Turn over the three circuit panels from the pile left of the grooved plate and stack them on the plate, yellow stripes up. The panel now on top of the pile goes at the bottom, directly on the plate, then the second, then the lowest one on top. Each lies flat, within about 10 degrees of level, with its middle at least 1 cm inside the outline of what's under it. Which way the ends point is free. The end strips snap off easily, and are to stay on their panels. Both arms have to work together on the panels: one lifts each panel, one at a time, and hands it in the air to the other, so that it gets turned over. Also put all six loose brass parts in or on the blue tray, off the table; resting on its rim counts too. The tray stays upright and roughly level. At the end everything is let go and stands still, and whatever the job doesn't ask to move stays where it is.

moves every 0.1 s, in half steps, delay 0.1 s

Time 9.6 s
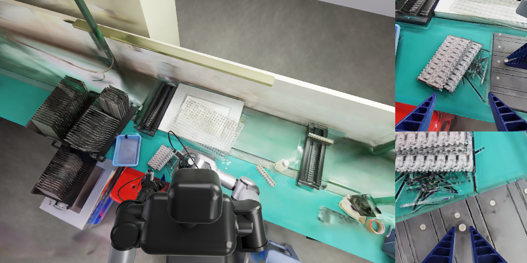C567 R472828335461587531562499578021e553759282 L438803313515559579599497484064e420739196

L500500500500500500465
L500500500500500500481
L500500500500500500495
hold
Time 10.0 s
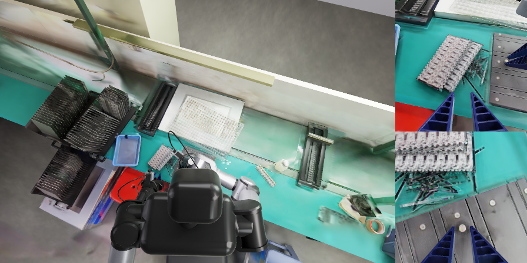C567 R472828335461587532562499578022e553759282 L438803313515559579599497484024e420739196

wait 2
R512484499 L509502507498502500500
R524466498500502498500 L519506512496504502500
R542464494498506498500 L530506521492510505500
R553470491498508500500 L536508523487516507500
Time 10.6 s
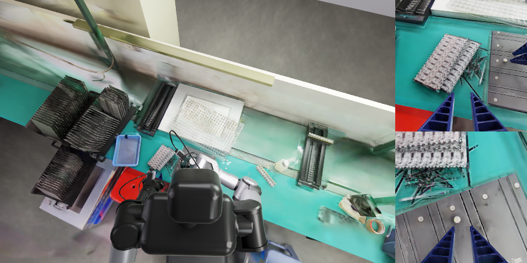C567 R477824335463587532563499577022e557758282 L440804314516562577598498482024e420742199

R565482490498508498500 L537506529487518509500e469548557
R563484488498508498500 L537506529489518509500e466548566
R565488488498508498500 L539506528489518509500
R563490488496506500500 L537510525487516507500
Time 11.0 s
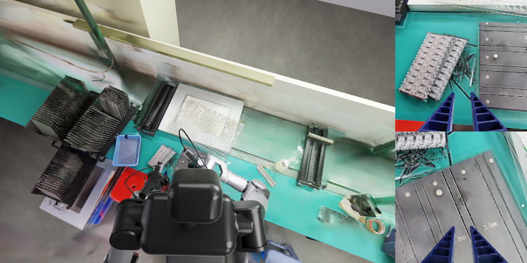C567 R490820333466588533568499574022e567757278 L448807319520571568595502470024e416751210

R565494490496508498500 L537512527487516507500
R568494492498508498500 L537514527485518507500e482538588
R565496488498508498500 L538514524485518507500e481532592
R565498490498508498500 L535514525487518509500
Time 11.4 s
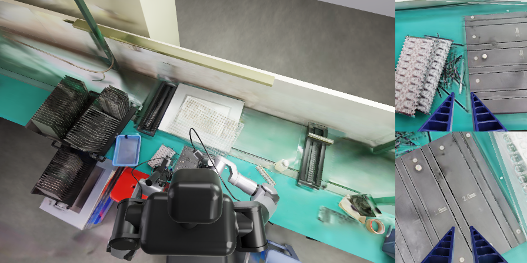C567 R504819330469589533572500570022e577755273 L455810323523579556591503458024e414760226

R565500488498508498500 L537516525487518509500
R567502490498508498500 L535516525487516509500
R565504488498508498500 L536518523485516509500
R565506490498508498500 L534520521485518507500e501504590
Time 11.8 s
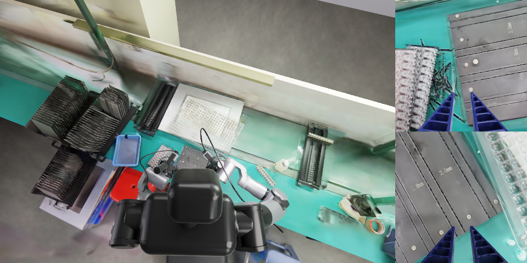C567 R518820328472590533576499565022e586751267 L462813328524586545585504447024e415765244

R563508490496506498500 L534522523487518507500e496498589
R565510490498506498500 L526524522487516511500
R540506494 L517514512491510507500
R531510493498504500500 L515514511492508505500
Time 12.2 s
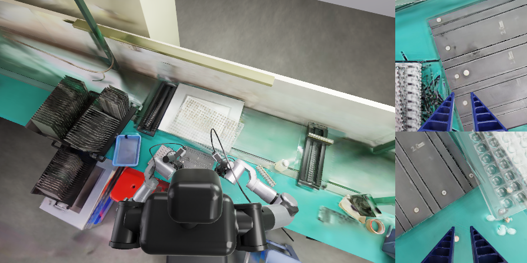C567 R530821326475591533579499562022e593746262 L468817331523591534578503438024e416765259

R534510497498504500500 L515520509490510505500e499490548
R542514494498506498500 L517518508490510505500e497488551
R522508496e502500484 L505512508494506505500
R516510496 L504512504496504502500
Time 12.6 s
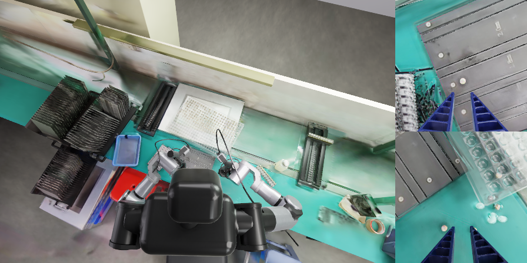C567 R538824325476592533581500559022e596744259 L471821334522594526574502432024e417764268

R514514499500502500500 L504514502496504502500
R514516499 L506512501496504500500
R512512499 L506510501498504500500e492492519
R510508499500502498500 L504508502e490490519
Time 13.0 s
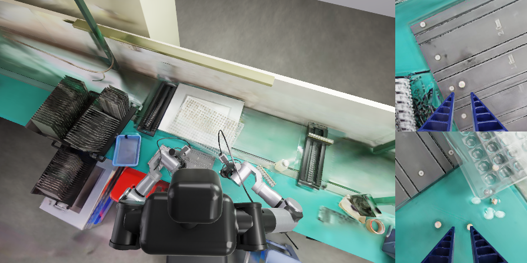C567 R540826324477592533581500558022e596744256 L472823334522595523572501430024e418763270

R510508499 L500508502498504502500
R508510499 L502508502
R508510499 L502508504498502502500
R506508497 L504508502
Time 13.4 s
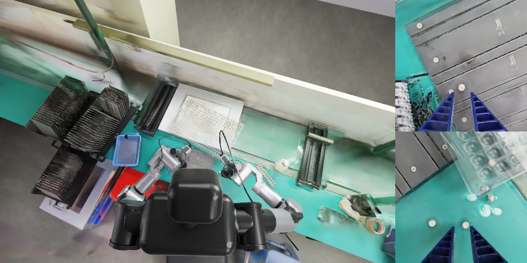C567 R542828325478592533582499558022e596744256 L472825334521595522571501429024e416762273

R504504498 L502504500
hold
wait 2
R500504502 L502504502
R498508504498502500500 L502508504
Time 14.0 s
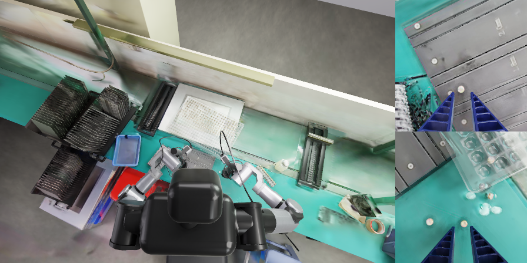C567 R543829324478592533582499558022e596744256 L472826334521595521570501429024e417762273

R496510504 L500510504
R496510504 L500510504498500500500
R499510506 L503510506
R499506506 L502506504
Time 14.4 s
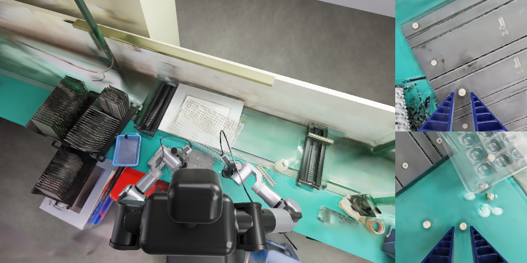C567 R543831325478592532582500557022e595745256 L472828335521596521570500429024e417762274

R498502502 Le493494509
Le493494509
hold
hold
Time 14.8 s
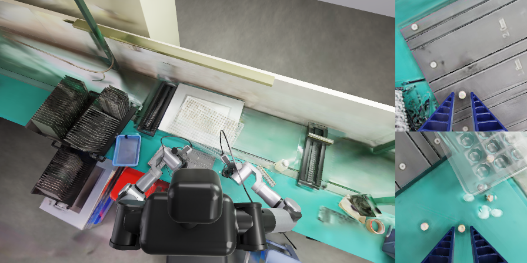C567 R543832325478592532582499557022e595745256 L473828335521596521570500429024e417761275

hold
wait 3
R500500500500500500478 L500500500500500500476
R500500500500500500478 L500500500500500500476
R500500500500500500490 L500500500500500500490
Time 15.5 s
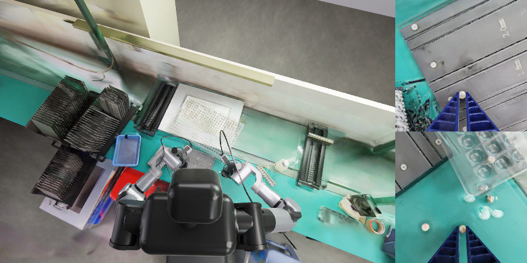C567 R543832325478592532582500557009e595745257 L473828335521596521570500429009e417761275

R500500500500500500493 L500500500500500500493
R500500500500500500493 L500500500500500500493
R500500500500500500493 L500500500500500500493
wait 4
R492486503 L488482505
R486474503500496500493 L475466510
R469468507502490502493 L456462520502496500493
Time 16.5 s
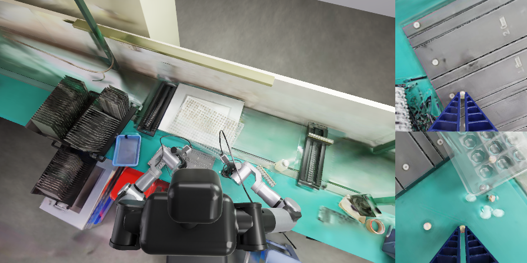C567 R542830325478592532582500557008e595745257 L471826336521596520570500429008e415761275

R461470508502486502493 L446468521500494500493
R450474507502486504493 L438476520500494500493
R449478509502486502493 L438480522502494500493
R446484507500484502493 L436484522
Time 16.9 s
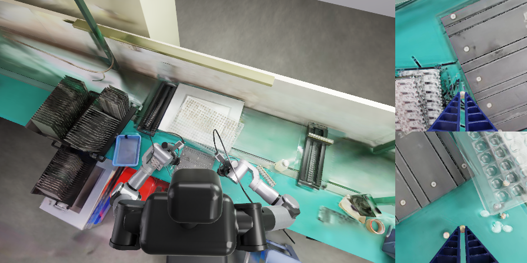C567 R533825327474591531576500565008e594746261 L460820340520596521573500432008e409758276

R447484509502484504493 L436486522500494500493
R451488509502486502493 L432490523500492500493
R448490507502486502493 L432492523
R449492509502486502493 L432492523500494500493
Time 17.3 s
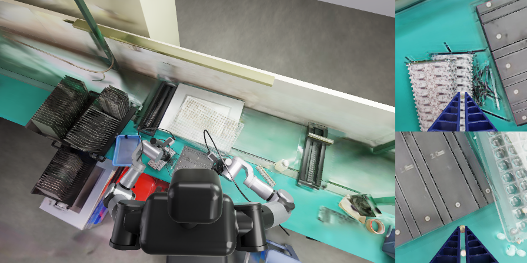C567 R522822328469590529569501573008e589748267 L446817345520596522575500434008e402755276

R450494507500486502493 L432494523500492500493
R448494507500484502493 L432496521500494502493
R449494509502484502493 L432498521500494502493
R449496509502486502493 L434498522500494500493
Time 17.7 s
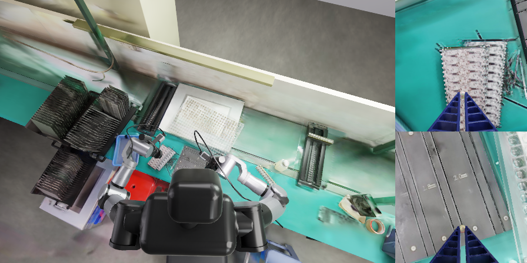C567 R511821329464590526560501580008e584750273 L433816349518596523578500437008e397751276

R448498507502486500493 L432500523500494500493
R448498507502486500493 L432500523500494500493
R449500509502486502493 L434502522500492500493
R451502509500486502493 L432504523500492500493
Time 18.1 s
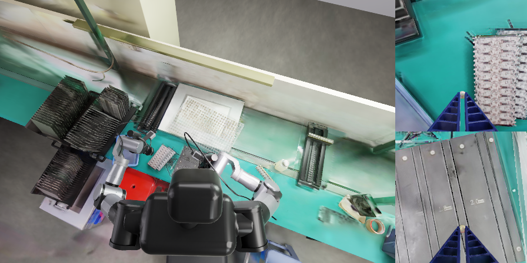C567 R500820331460589523551500586008e577752278 L419816354518596524580500440008e393748277

R448502507500486502493 L432506523
R449502509502486502493e462510518 L432508523500494500493
R449504509502486502493e459510516 L434510522500492500493
R451506511502486502493 L436516520500492500493
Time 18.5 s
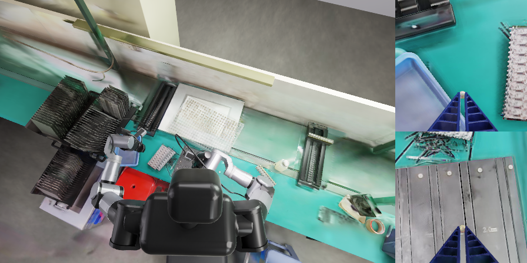C567 R488821332457588519541500591008e570754283 L405818358517596524583500444008e391745279

R451508509502486502493 L436518520500494500493
R472506505500492502493 L463512512
R476508504500494502493 L469514509500496500493
R473512507500492500493 L467520511500496500493
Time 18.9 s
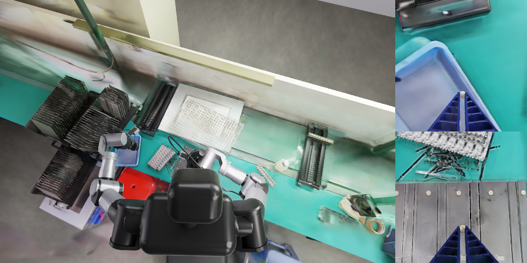C567 R480822333454587516533500594008e563754286 L394821362516596525584500446008e391742283

R470510505500492500493 L467522509
R486506505 L485512507
R490508503500498500493 L492516503
R490510501500496502493 L494520503
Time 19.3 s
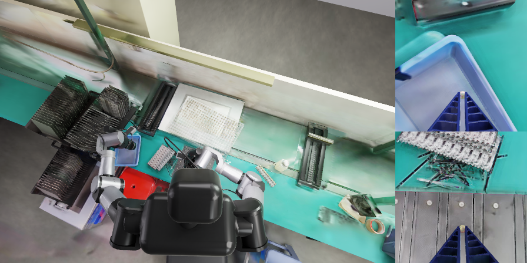C567 R475824334453587515529500596008e559754288 L389824364515596525585500448008e393741286

R490510501 L494520501500498500493
R494510503 L496516502
R494508503 L496514500
R496508502502498500493 L496512500
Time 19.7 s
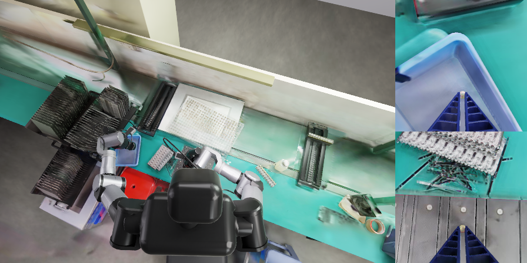C567 R474826334452587514528500596008e557754288 L388828364515595526586500449008e394741288

R496506502 L498512500
R496506502 L498512500
R494506503e499492512 L498512500
R496502502e501492512 L500506500
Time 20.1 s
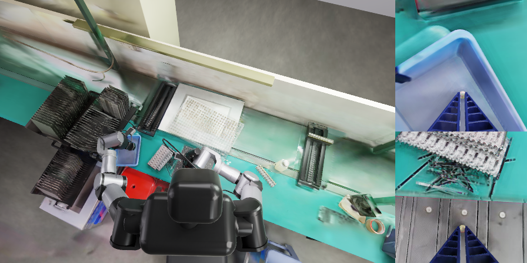C567 R472828334452587514527500596008e556754288 L386830365515596526586501449008e395741289

R502500504
R504500502
R504500502
hold
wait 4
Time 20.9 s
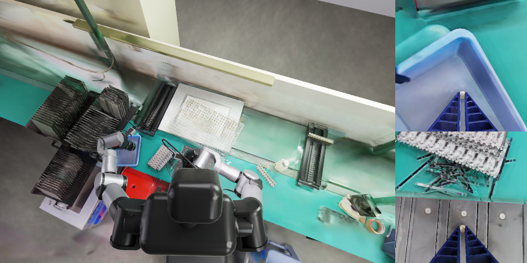C567 R472828334452587514527499596008e557753290 L386830364515596526586500449008e396741290

R500500500500498500516 L500500500500498500516
R500500500500498500516 L500500500500498500516
R500500502500500500512 L500502500500500500512
hold
hold
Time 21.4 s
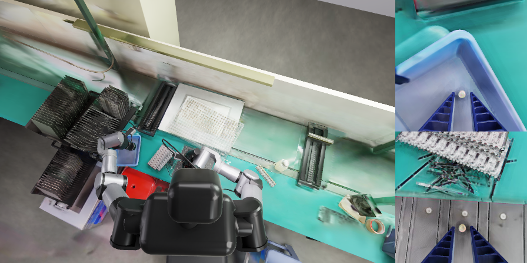C567 R472828334452587513526500597022e557753290 L387830365515596526586500449023e396741290

hold
hold
R504488502 L504480498
R508478499500502500500 L508460497
R522474496500508498500 L519450492500504500500
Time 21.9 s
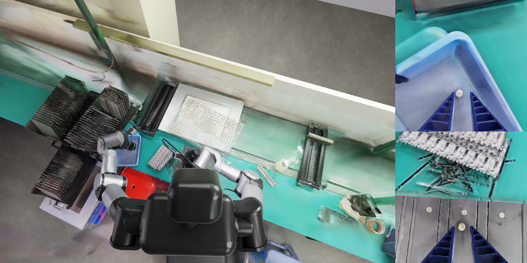C567 R473827334452587513527500596022e558753290 L388828364515595525586500449023e395741288

R531474493500512498500 L533450487500506500500
R537480488500512498500 L547458483500506502500
R539484488498512498500 L553466483500506502500
R541488486498514498500 L556474479500508500500
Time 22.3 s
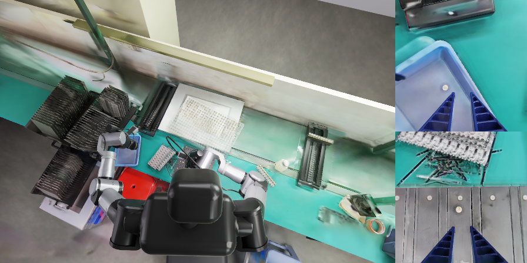C567 R479822333454587517535500594022e564753287 L396818362516596525585500447023e391742282

R543490488500514498500 L556480479500508500500
R543492486500512498500 L558486476500506502500
R543494488498512498500 L562488476500506502500
R543496488498514498500 L564492476500508500500
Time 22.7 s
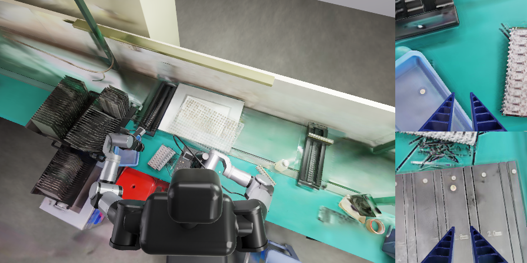C567 R488820331457588520544501590022e570753283 L407814357517596524583500444023e391745279

R545496488500514498500 L562492478500506500500
R543498486500512498500 L562496476500506500500
R543498486498512496500 L564498476500506500500
R545500488498514496500 L564500474500506500500
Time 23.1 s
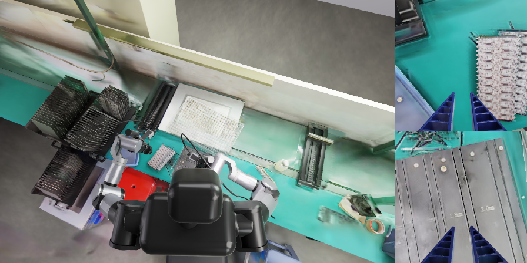C567 R497819328461589524553501585022e577753278 L421813353518596524580500441023e393748276

R545500490500514498500 L564500476500506500500
R545502486498514498500 L562502476500506500500
R543502486498514498500 L562504476500506500500
R545504488500514498500 L562506476500506500500
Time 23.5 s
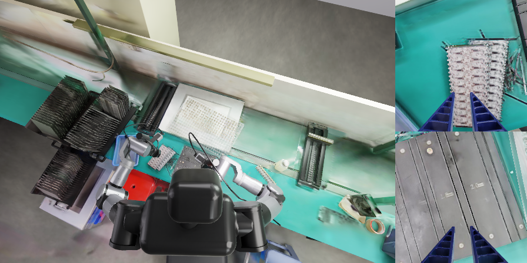C567 R506819326465590526561501579022e582752273 L434813348519595523578500438023e396751276

R545504488500512496500 L564506476500506500500
R543504488498512498500 L564508476500506500500
R543506488498514498500e517498464 L564508476500506500500
R545508486498514498500e514500462 L562510476500506500500
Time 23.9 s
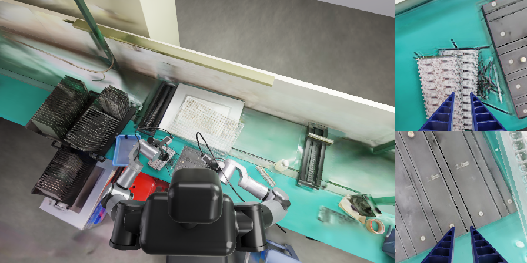C567 R515820324469591529569501573022e587750267 L447815344519595522576500435023e401754276

R543510486498514498500 L562512478500506500500
R543512490500514496500 L562514478498506500500e521506510
R543512488500514498500 L560516478500506500500e521506510
R525508492500508500500 L535510487
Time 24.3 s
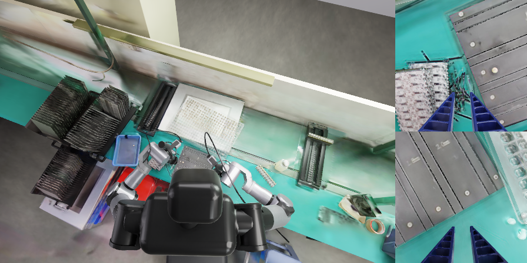C567 R524822321473591531576500565022e590750261 L459817339520596521573500432023e407757277

R522510494500506498500 L531512485500504500500
R522512494500508498500 L533514487
R525514492498510498500 L535516487498504500500
R516508494 L520510494
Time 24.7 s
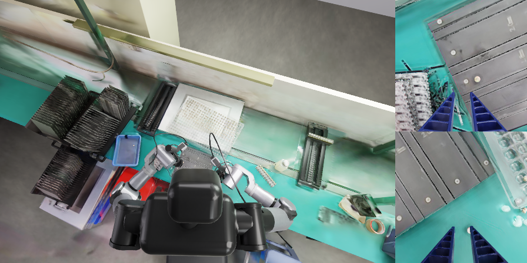C567 R529824320476592532579500561022e591749257 L467820336521596521571500430023e410758277

R512510499 L514510495
R510512499500502498500 L512514495
R512514497 L511516493
R506512495 L507514493
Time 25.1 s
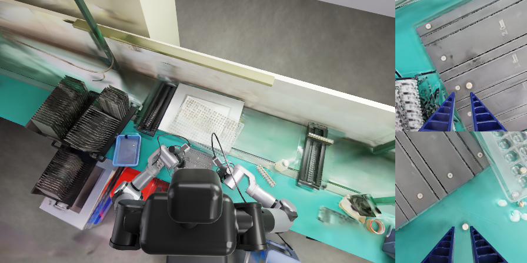C567 R531826319477592532581500559022e592749256 L470822336521596521570500429023e413759277

R506510495500502500500 L508512495
R504508496 L508510495
R506508497 L506510495
R504508498500502500500 L506510495
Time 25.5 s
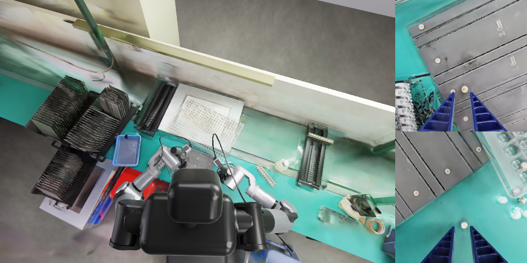C567 R532828319477592532581500558022e592749255 L472824335521596521571500429023e414760277

R504508498 L506510495
R502504498 L504506498
hold
hold
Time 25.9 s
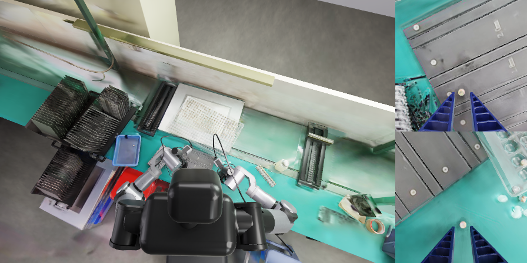C567 R533829319477592532582500557022e592749254 L473825334521596520571500429023e415760276

hold
R500506500 L498506500
R498510502 L498510500
R498512502 L498512498
R498510504 L500512498
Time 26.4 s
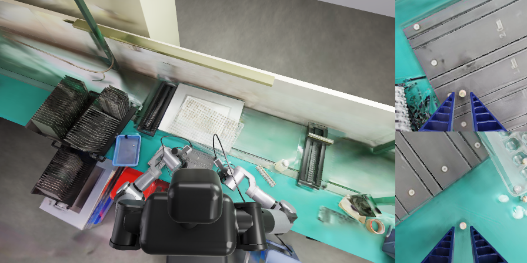C567 R532830319477592532582500557022e591749254 L473826335521596521571500429023e415760276

R498510504 L500512500
R498506502 L500506498
L498502498
hold
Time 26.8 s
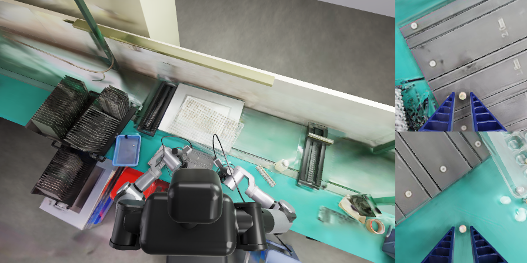C567 R532832319477592532582500557022e591750254 L473828335521596521571500429023e415760276

hold
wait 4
R500500500500500498478 L500500500500502500477
R500500500500500498478 L500500500500502500477
R500500500500500500490 L500500500500500500490
